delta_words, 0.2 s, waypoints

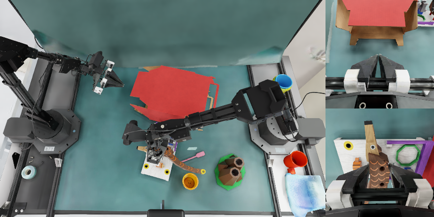R -21 835 212, 0 100 1, 25 -1 97, 38. L -195 829 503, 87 42 -23, -26 -1 -97, 0. Camera 906, -1 91 42, 100 1 0

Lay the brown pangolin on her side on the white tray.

R left 1 down 4 near 2 tipaway 0 close 38 L right 0 tipaway 0
